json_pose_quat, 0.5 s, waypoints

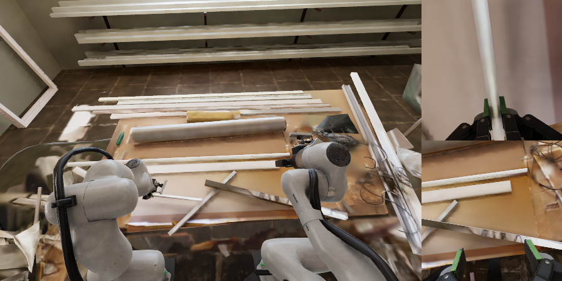R 346 -368 409, 49 0 -87, -2 -100 -2, 88. L 419 352 52, 0 0 -100, -98 19 0, 16. Camera -111 -1 1145, 65 -3 -76, -7 -100 -2
{"right": {"position": [0.346, -0.368, 0.409], "rotation": [0.005, -0.968, 0.013, -0.250], "gripper": 0.088}, "left": {"position": [0.419, 0.352, 0.052], "rotation": [0.000, -0.637, 0.771, 0.000], "gripper": 0.016}}

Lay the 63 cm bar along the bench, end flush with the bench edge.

{"left": {"position": [0.417, 0.466, 0.049], "rotation": [0.001, -0.689, 0.724, 0.001], "gripper": 0.000}}
